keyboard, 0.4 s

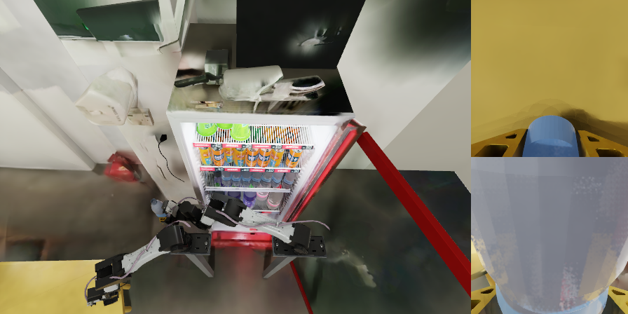R -354 1084 376, -95 25 18, 18 0 98, 54. L -657 1391 30, -42 89 -16, -35 0 94, 28. Camera 1419, 0 84 55, 100 0 0

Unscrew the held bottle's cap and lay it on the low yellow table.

R> x41 L> f1 s1 z18
